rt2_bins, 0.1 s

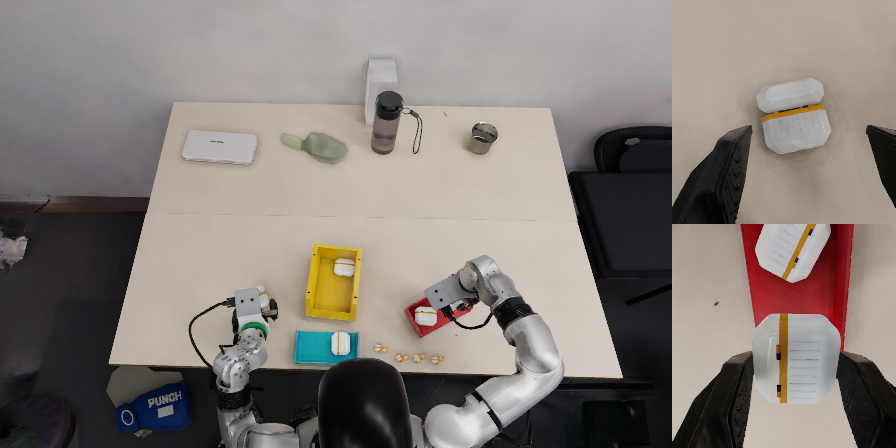R 274 -248 82, -6 7 -100, 95 32 -3, 44. L 298 209 63, 75 7 -66, 9 -100 -1, 66. Camera 49 33 998, 43 -2 -90, -6 -100 -1

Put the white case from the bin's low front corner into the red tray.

0 128 127 123 129 127 130 166 128 128 128 128 128 128 48
